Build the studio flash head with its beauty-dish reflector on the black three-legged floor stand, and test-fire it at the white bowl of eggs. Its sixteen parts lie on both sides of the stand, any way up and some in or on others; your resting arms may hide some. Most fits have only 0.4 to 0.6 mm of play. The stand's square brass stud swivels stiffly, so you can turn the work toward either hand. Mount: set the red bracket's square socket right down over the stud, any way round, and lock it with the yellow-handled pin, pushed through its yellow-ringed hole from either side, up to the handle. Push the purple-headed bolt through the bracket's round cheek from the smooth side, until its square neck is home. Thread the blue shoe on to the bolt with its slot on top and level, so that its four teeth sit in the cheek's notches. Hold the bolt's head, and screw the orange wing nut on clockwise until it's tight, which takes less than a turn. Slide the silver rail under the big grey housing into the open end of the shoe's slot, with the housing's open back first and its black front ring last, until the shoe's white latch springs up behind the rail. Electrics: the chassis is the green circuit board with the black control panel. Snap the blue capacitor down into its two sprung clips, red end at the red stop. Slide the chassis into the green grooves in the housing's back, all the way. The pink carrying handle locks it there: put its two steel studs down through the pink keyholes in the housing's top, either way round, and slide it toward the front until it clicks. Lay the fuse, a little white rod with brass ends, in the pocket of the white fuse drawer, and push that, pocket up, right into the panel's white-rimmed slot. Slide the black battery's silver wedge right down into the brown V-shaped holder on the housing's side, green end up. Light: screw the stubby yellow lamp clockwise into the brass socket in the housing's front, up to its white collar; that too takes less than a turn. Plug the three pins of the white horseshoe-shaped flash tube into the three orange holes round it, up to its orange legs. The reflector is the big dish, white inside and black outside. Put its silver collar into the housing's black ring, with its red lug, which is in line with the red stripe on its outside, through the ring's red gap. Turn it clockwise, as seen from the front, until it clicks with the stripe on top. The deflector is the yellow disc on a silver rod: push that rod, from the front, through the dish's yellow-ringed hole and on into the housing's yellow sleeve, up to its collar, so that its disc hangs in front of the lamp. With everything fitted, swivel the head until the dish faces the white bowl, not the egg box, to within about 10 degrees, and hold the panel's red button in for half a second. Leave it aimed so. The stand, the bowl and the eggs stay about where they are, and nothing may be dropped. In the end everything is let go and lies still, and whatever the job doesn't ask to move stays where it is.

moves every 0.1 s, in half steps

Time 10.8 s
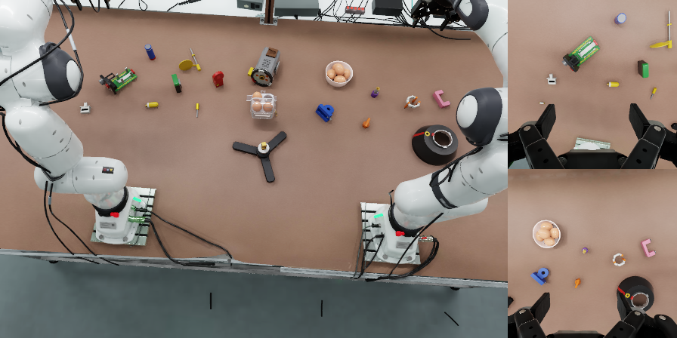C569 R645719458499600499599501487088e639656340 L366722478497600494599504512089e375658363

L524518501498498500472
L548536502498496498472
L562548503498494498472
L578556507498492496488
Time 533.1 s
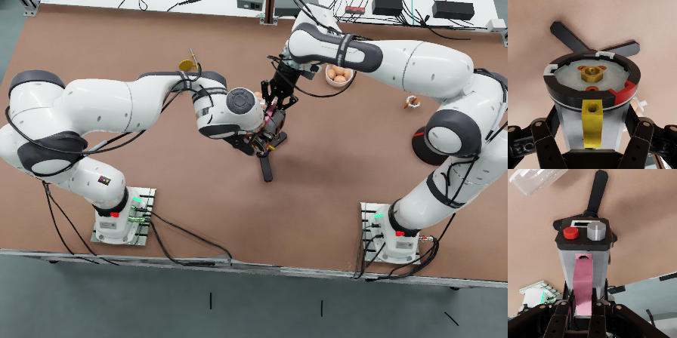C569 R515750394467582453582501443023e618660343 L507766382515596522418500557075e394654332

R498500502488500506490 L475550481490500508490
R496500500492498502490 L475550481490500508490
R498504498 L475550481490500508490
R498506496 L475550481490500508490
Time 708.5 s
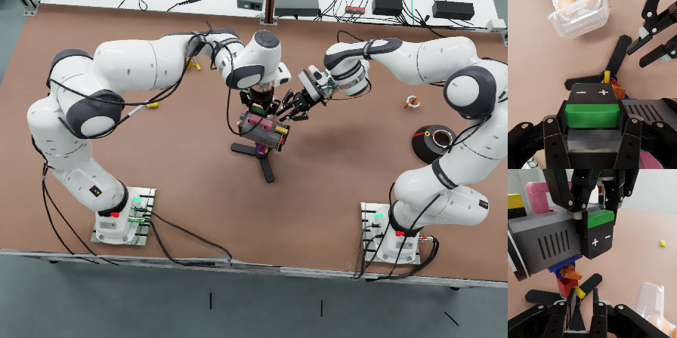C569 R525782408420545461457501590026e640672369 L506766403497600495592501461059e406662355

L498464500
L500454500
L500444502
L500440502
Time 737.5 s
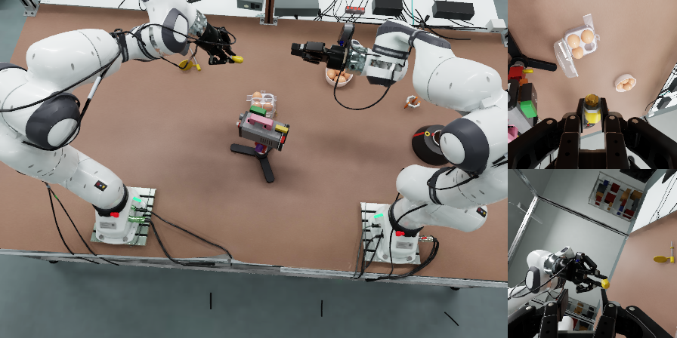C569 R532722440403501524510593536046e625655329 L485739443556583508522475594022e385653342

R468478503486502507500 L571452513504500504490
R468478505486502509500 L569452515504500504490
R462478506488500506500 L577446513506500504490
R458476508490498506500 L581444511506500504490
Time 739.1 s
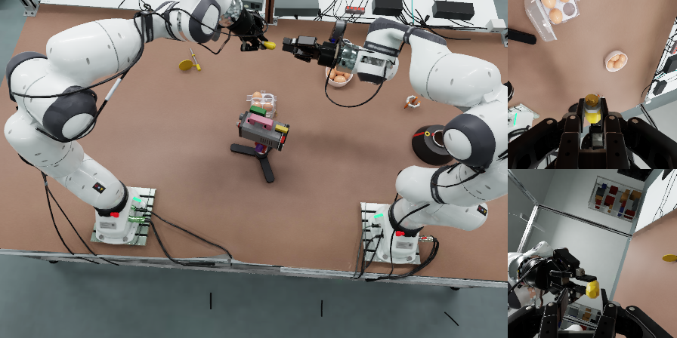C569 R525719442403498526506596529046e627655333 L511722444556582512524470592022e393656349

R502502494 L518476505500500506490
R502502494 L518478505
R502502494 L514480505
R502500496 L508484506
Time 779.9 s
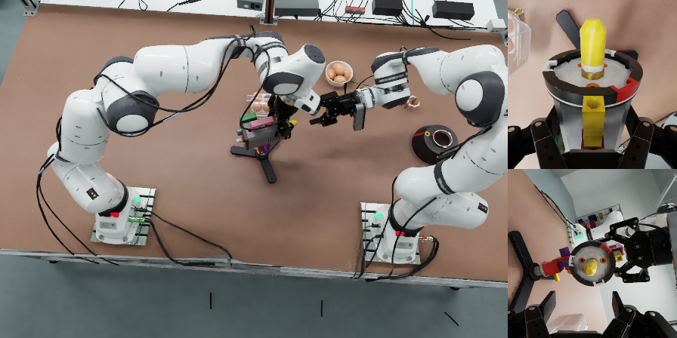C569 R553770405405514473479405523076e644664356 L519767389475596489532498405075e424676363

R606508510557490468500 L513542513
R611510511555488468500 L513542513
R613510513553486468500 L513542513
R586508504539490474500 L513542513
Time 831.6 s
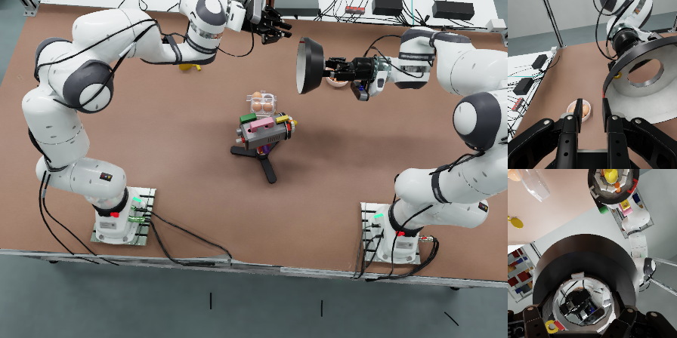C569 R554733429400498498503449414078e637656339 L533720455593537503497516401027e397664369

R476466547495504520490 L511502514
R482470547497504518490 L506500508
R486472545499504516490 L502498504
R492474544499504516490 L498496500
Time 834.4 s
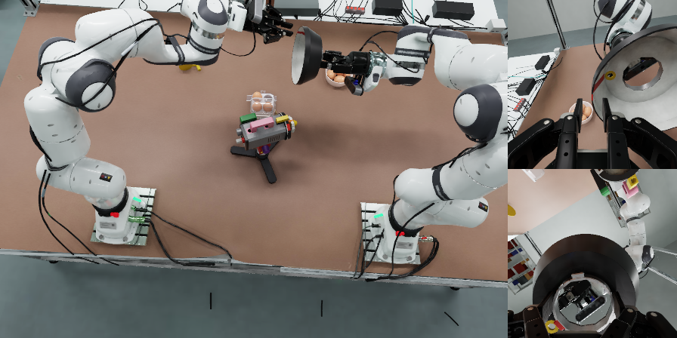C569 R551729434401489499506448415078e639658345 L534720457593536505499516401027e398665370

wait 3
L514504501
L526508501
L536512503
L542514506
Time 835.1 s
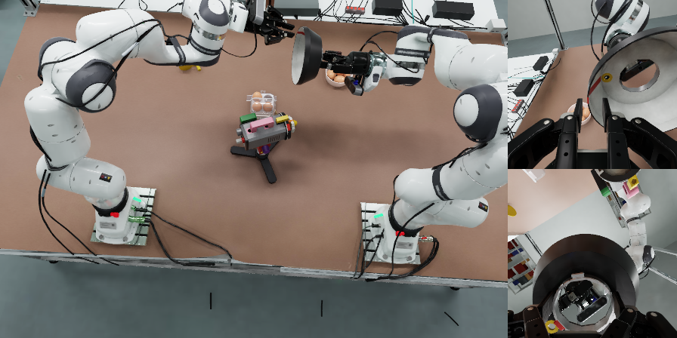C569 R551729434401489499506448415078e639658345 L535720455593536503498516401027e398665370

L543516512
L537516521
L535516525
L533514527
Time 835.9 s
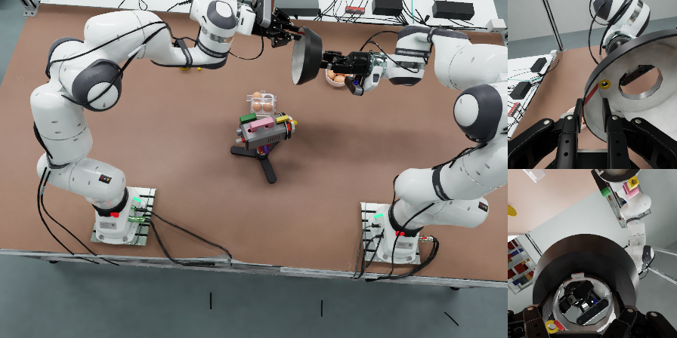C569 R551729434401489499506448415078e639658345 L541721454594535503498515401027e401667372

L523514525
L519512525
L517512523
L517512523
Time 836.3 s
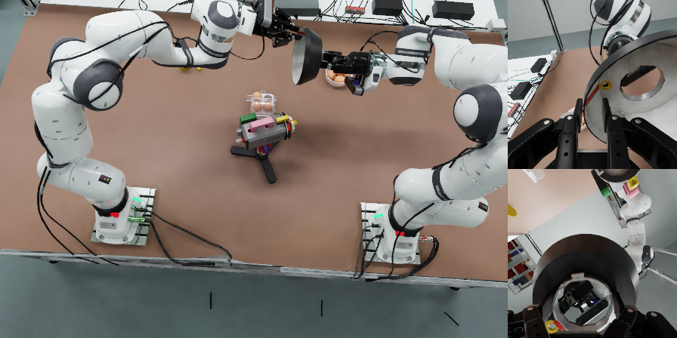C569 R551729434401489499506448415078e639658345 L541722455594535503498515401027e401668373

L517512521
L517510519
L513508513
L508504508
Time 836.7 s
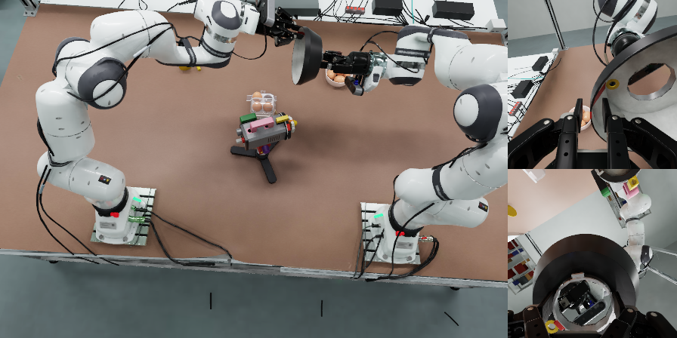C569 R551729434401489499506448415078e639658345 L543723457593536504499515401027e403670375

hold
L500496498
L498494496
L498496494
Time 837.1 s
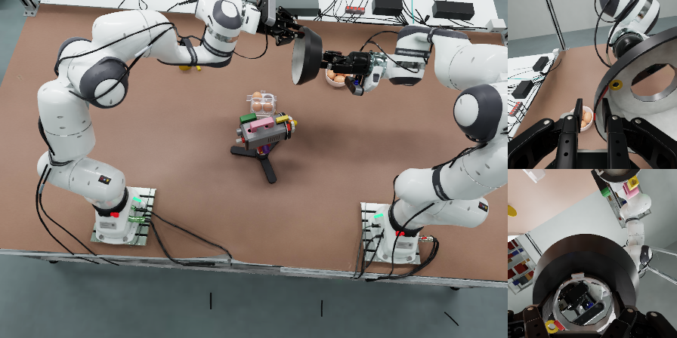C569 R551729434401489499506448415078e639658345 L544723458593535504499515401027e403671376

L496498494
L496498494
L496500494
L494500496
L494500496
L494500496
L494500496
L494500496
L494500496
L494500496
L494500496
L494500498
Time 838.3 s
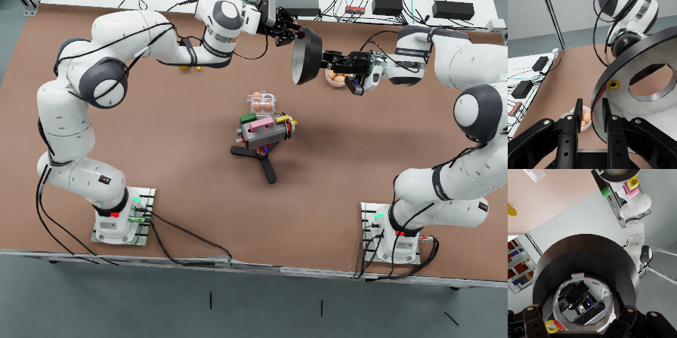C569 R551729434401489499506449414078e639658345 L544723457593536504499516401027e403670375

hold
L498498500498500500473
L502498500498500500473
L502498500498500500474
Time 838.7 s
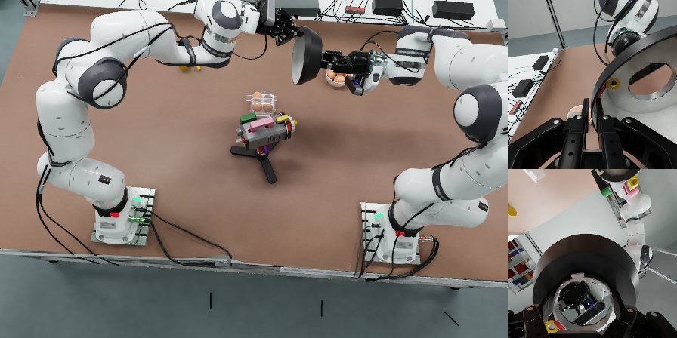C569 R551729434401489499506449414078e639658345 L543723457593536505499515401008e403670375

L502500500498500500489
hold
hold
hold
hold
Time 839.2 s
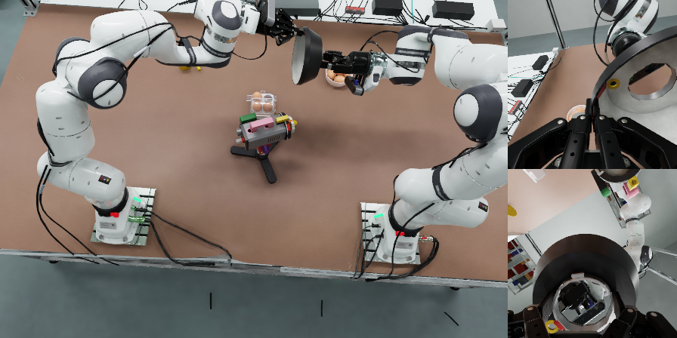C569 R551729434401489499506449414078e639658345 L543723457593536505499515401004e403670375

hold
hold
hold
hold
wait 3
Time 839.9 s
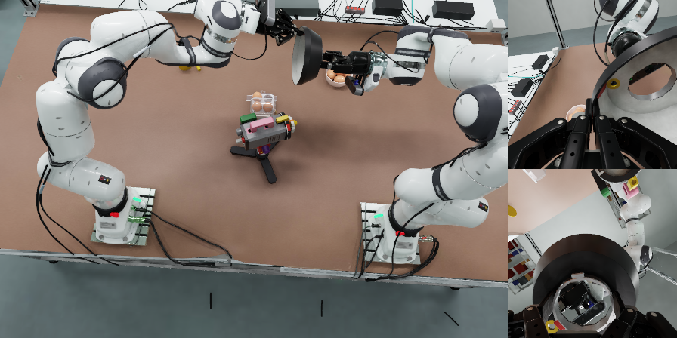C569 R551729434401489499506449414078e639658345 L543723457593536504499514401004e403670375

R498498502500502500514
R498498502500502500510
R498498502500502500510
R498498500500500500508
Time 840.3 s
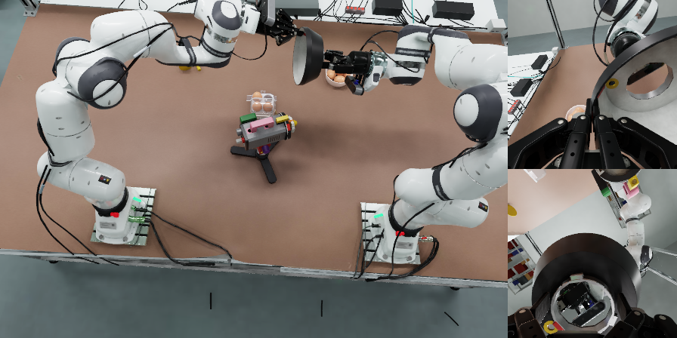C569 R552729434401489499506449414088e639658345 L543723457593536504499514401004e402670375

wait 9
L486498501
L470496499
L448494500502496508496
L428492497501490516496
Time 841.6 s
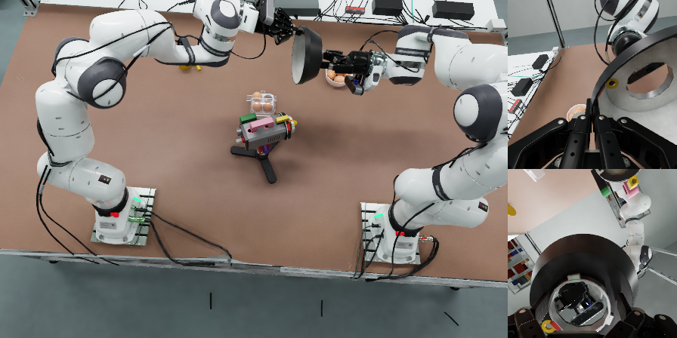C569 R551728434401489499506449414088e639658345 L542723458593537504499514401004e402669374

L406490498501482528496
L388492499500472538496
L384490497500468544496
L386490491500464546496
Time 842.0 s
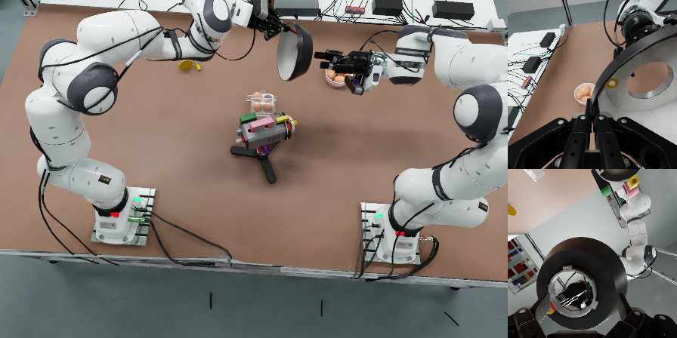C569 R551728434401489499506449414088e639658345 L529722460584552513506515401004e399664367

L392490490502464544496
L396492492502462542496
L398492496504462540496
L398492498504462540496
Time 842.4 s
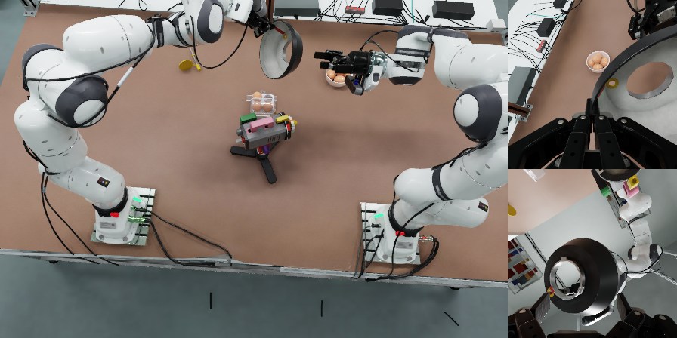C569 R551728434401489499506449414088e639658345 L516721462566570527519519404004e396659357

L400490500504464538496
L402490498504464538496
L402488498504466538496
L402486498504466538497
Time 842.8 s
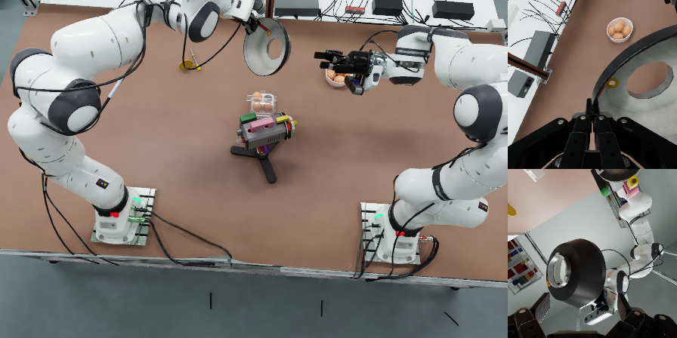C569 R551728434401489499506449414088e639658345 L503720464544581539531527409004e393657352

L406484498506466538496
L408480500505466536496
L412478502507466536497
L416478503507466534497
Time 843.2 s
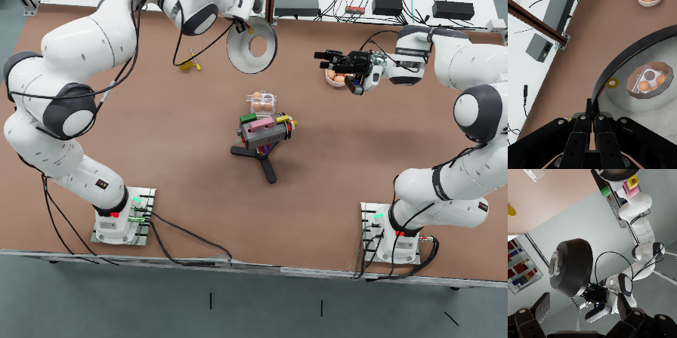C569 R551728434401489499506449414088e639658345 L489719466519586547541537416004e392656350

L422478503507468532497
L428480503507470530497
L436482503507476526497
L444484502507478524497
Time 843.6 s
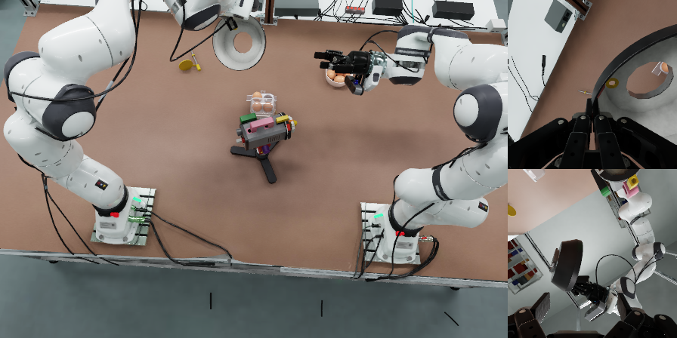C569 R551728434401489499506449414088e639658345 L478717467498585552546547425004e392656349

L456488500507482520497
L462490500505484518497
R530506501 L480494499504490510497
R560508502 L494498498502496506497
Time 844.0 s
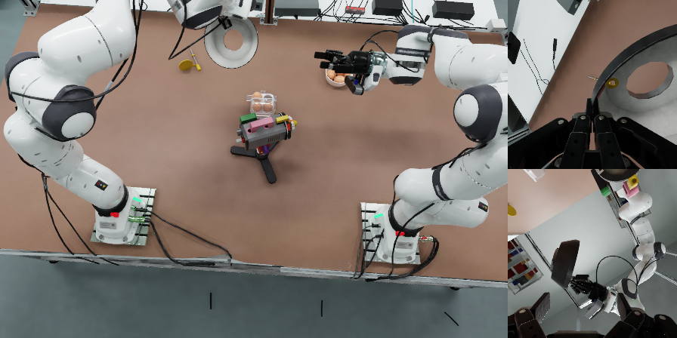C569 R552728435401489500506449414088e639658345 L471715468487583554548553430004e392656349

R576510501
R584514491512490494460 L506502498
R581518481521480487460 L506502498
R571522475533472483460 L506502498
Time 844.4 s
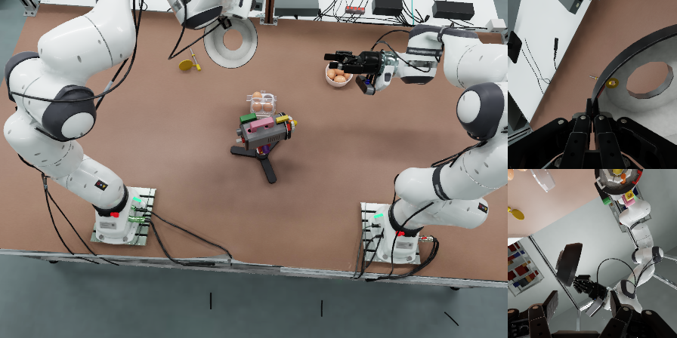C569 R562731434400494497506451413063e641658345 L471715468486583554548553430004e392656349

R565522477541468480460 L506502498
R557526476545466480471 L506502498
R555530474545464482479 L504502500
R553534472545464486493
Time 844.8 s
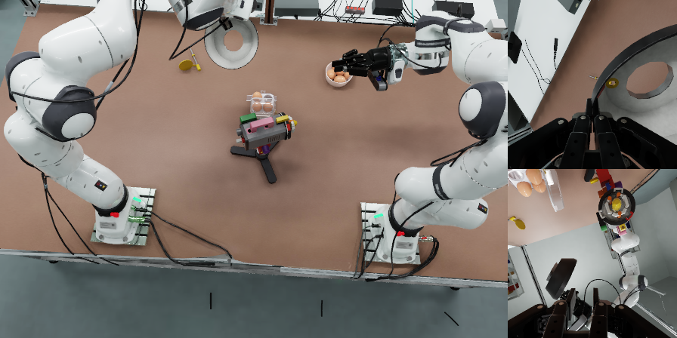C569 R569734430402509483513468406027e642658345 L472715467486583554547554430004e393656349

R553538470546462488500
R549540470546460490500
R547542468546460490500
R543542468544458492500
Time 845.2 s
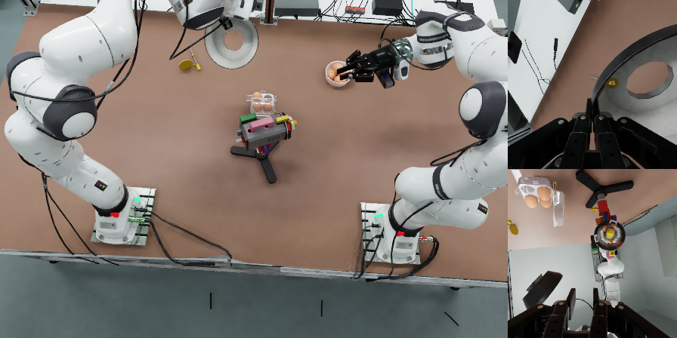C569 R574739425407523471526487404027e643658345 L472715468486583554548553430004e393656349

R539542466544458492500
R533542465544456494500
R527542463542456494500
R519532471532466497500
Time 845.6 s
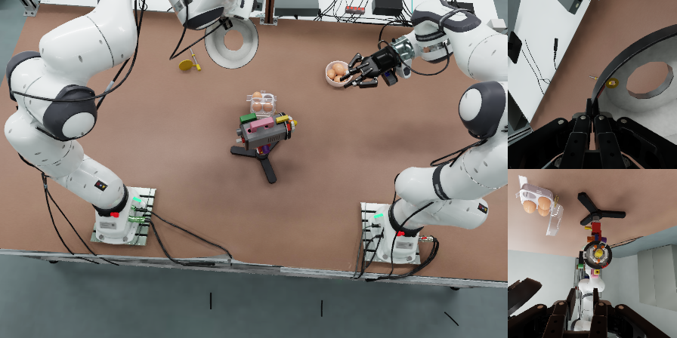C569 R578744421414535462542503409027e642658345 L472715468486583554548553430004e393656349

R515528471530468497500
R515526473528468497500
R517528473530470495500
R515522481524476495500
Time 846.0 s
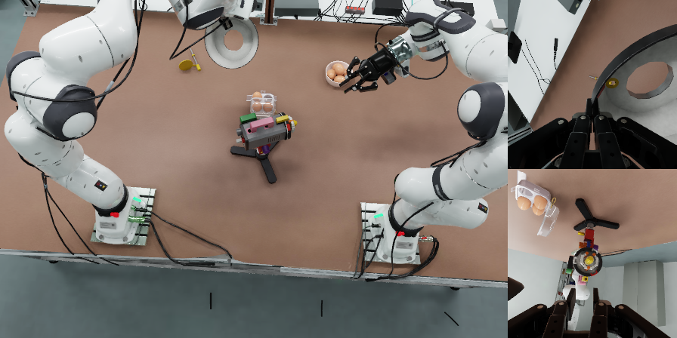C569 R578746417420541457552512415027e641658344 L472715468486583554548553430004e393656349

R513520483522478495500
R513522481522476495500
R513524479522476495500
R513526477522474497500
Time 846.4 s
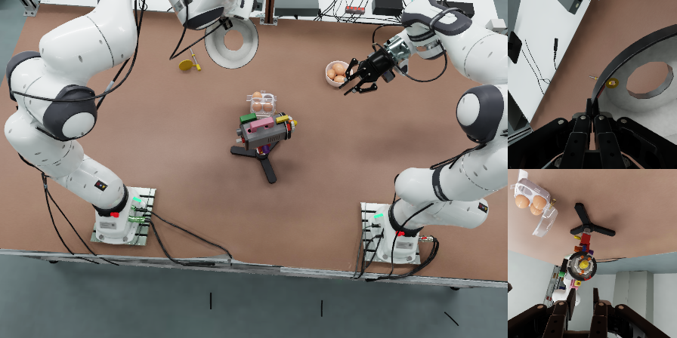C569 R578747415424546455558518420027e640657343 L472715468486583554548553430004e393656349

R513524479520476497500
R513522483516482497500
R516518489512486498500
R516516489508488500500
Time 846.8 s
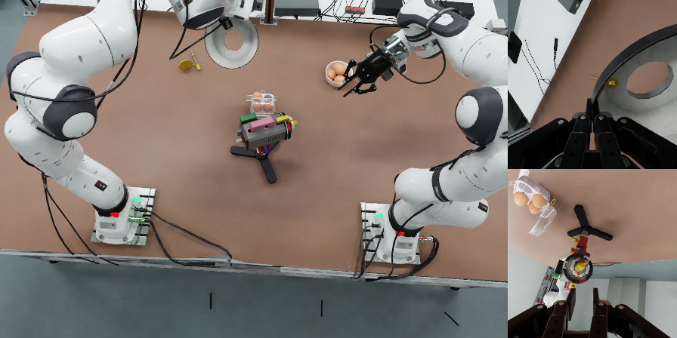C569 R578748414426549454562521424027e639657342 L472715468486583554548553430004e393656349

R518516489506490500500
R518518489506490500500
R514514491504492500500
R510510496
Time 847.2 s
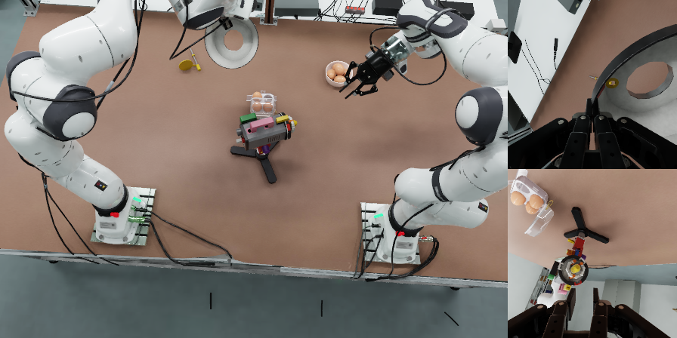C569 R579749413429551453565523427027e639657342 L472715468486583554548553430004e393656349

R506506498
R504504500
R502502502
hold
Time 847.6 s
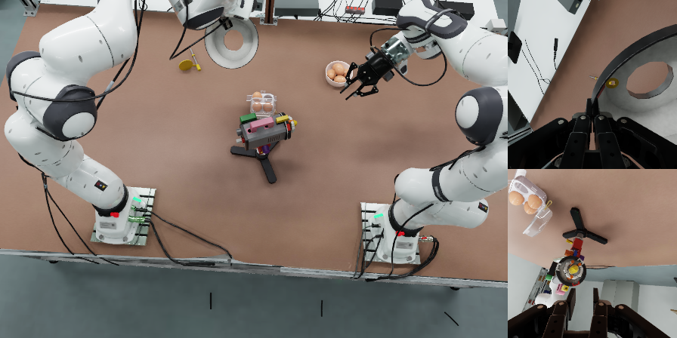C569 R580750413429552452565523428027e639657342 L472715468486583554548553430004e393656349

hold
hold
hold
hold
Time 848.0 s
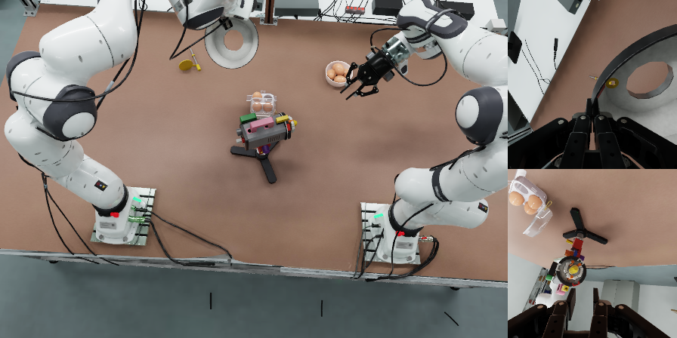C569 R580750413429552452565523428027e639657342 L472715468486583554548553430004e393656349

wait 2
R500498504
R500496504
R500496504
R498496504
R498496504
R498496502
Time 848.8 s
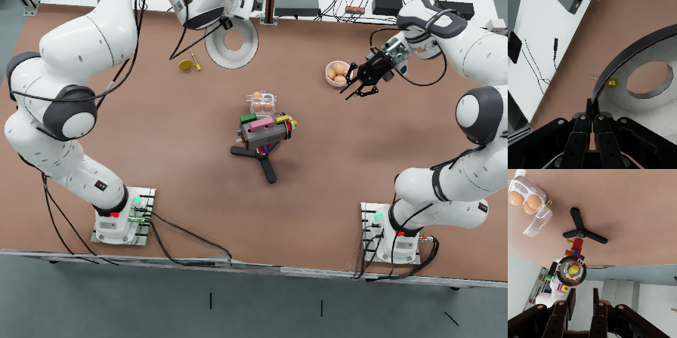C569 R580750413429551452565523428027e639657343 L472715467486583554548553430004e393656349

hold
hold
R496506488510488500500
R491512478522478497500
R487518469532468495500
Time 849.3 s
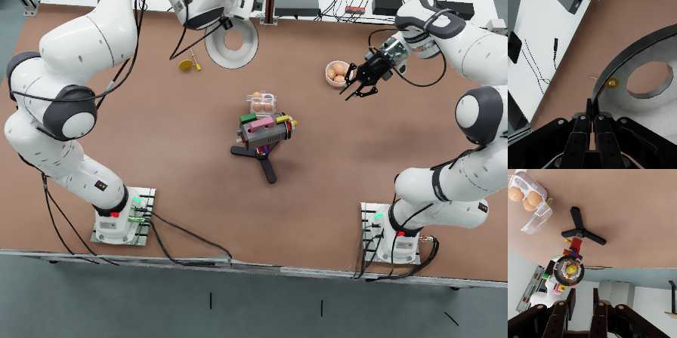C569 R579751412431553450569527433027e639657342 L472715467486583554548553430004e393656349

R483518465538464490500
R478516463542464490500
R478512461546462488500
R476510459546462488500
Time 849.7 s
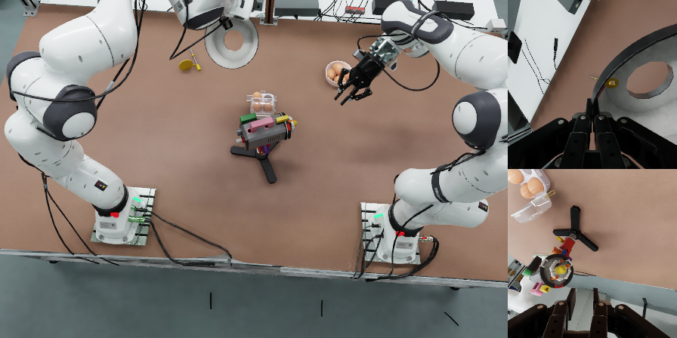C569 R575753408442562448581537453027e636656340 L472715467486583554548553430004e393656349

R476510457546462488500
R474510457546462488500
R474510457546462490500
R474508461544462490500
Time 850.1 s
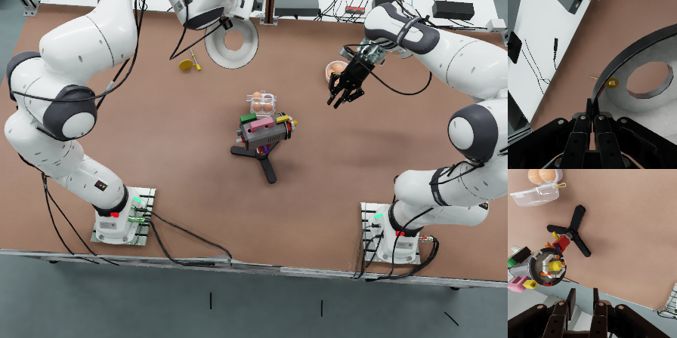C569 R569753404453573450588542479027e631655333 L472715467486583554548553430004e393656349

R472506463544462490500
R471502467544460490500
R469498471544460492500
R465494475544460492500
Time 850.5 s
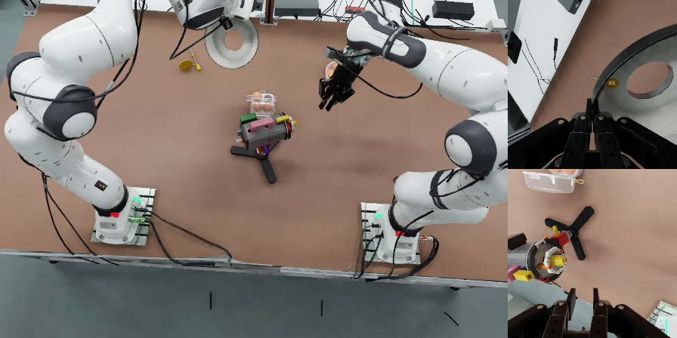C569 R561752400465582456591542505027e627654327 L472715467486583554548553430004e393656349

R463492479542460492500
R461486486542458492500
R458482490542458492500
R452474498542456494500
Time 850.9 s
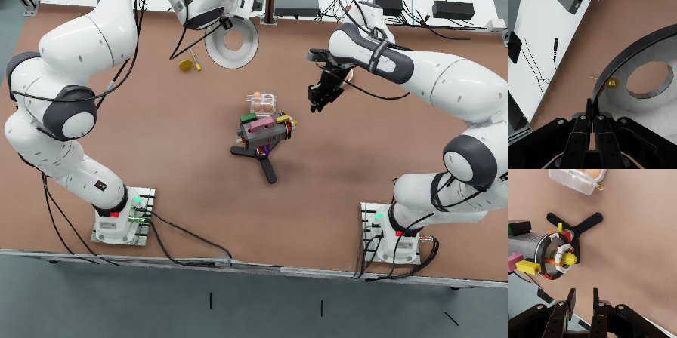C569 R554751398475590465587537532027e624654322 L472715467486583554548553430004e393656349

R448468502540456494500
R446464506540456494500
R444462508538456494500
R440462512538456494500
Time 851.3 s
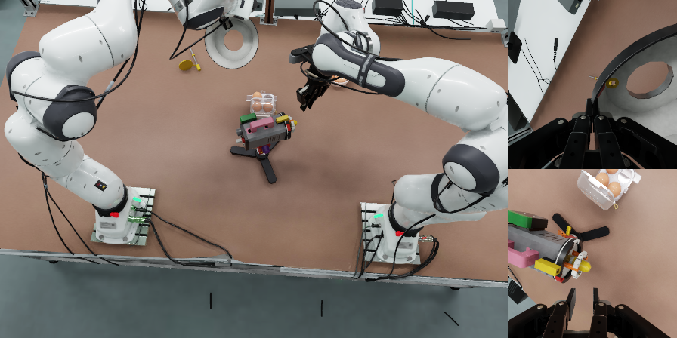C569 R544747399484596477578527557027e623654320 L472715467486583554547554430004e393656349

R439462515536456497500
R435462519534454497500
R431462521532454497500
R427462525530454497500
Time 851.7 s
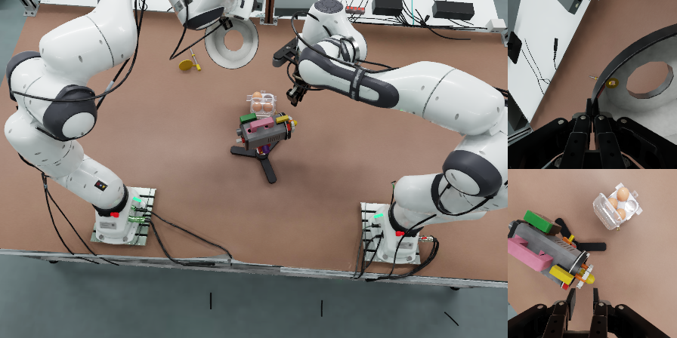C569 R536741401491599492563512576027e622654320 L472715467486583554547554430004e393656349

R421464527528454497500
R419464529526452497500
R417466529524452497500
R417466529524452497500
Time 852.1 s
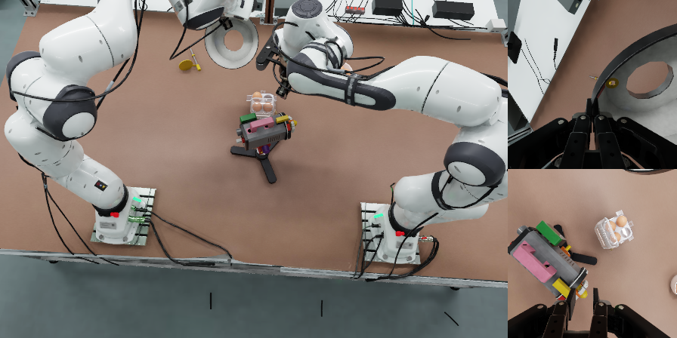C569 R526735405496600506544496590027e621655326 L472715467486583554547554430004e393656349

R417468531524452497500
R417470531524452495500
R417472531524450495500
R419476529522450493500
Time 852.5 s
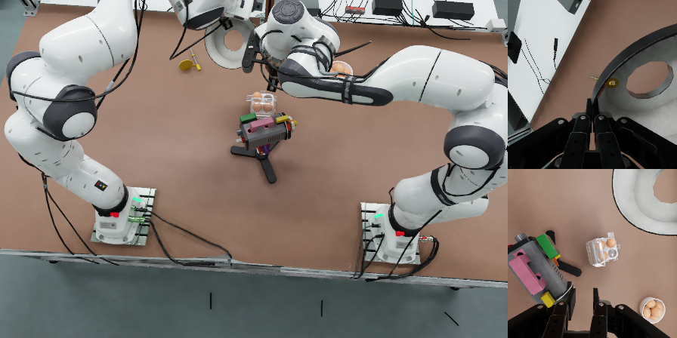C569 R516730411497598520522481596027e621657336 L472715467486583554547554430004e393656349

R421478529522450493500
R427482529524452491500e472522551
R431484529524452489500e470522541
R435488531526452489500
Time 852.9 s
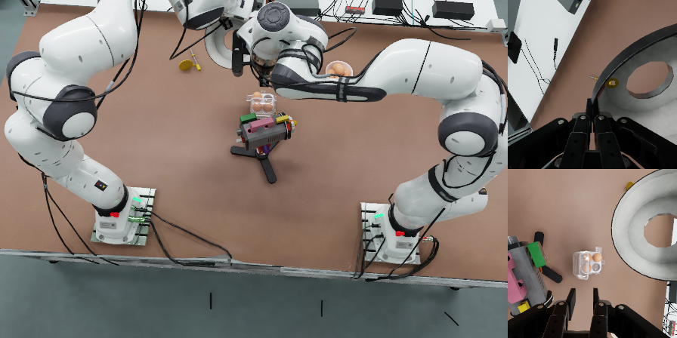C569 R507726417495595532498468595027e618660344 L472715467486583554547554430004e393656349

R437490533526452489500
R441496534528452489500
R447502534527454487500
R453508530525456487500
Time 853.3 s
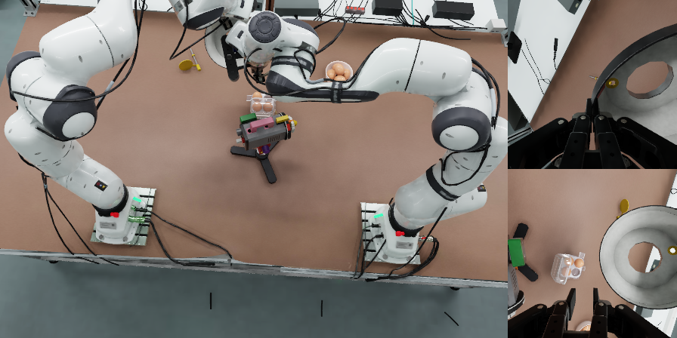C569 R501725423493590543476456587027e616662347 L472715468486583554547554430004e393656349

R457512526524460489500
R463514520522462489500
R471518515520466489500
R478524511518472491500
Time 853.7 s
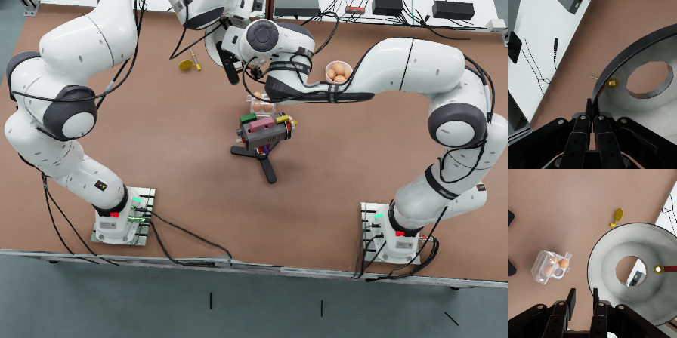C569 R497726429489586550460450577027e615663350 L472715468486583554547554430004e393656349

R482526505514478493500
R486526501512484494500
R488526498508488494500
R490526496506490496500
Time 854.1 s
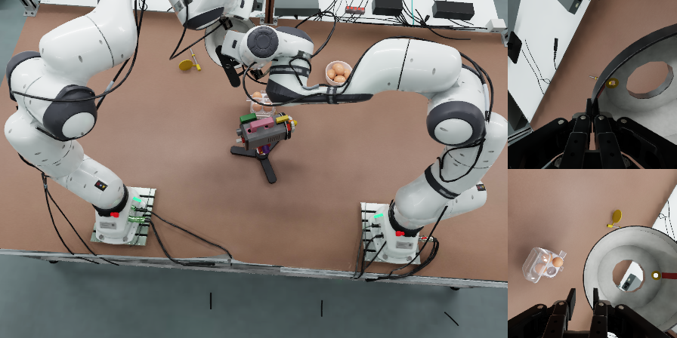C569 R496728431488584553455448572027e615664351 L472715468486583554547554430004e393656349

R488526496504492498500
R488524494504492498500
R490518490504494498500
R490514488504494498500
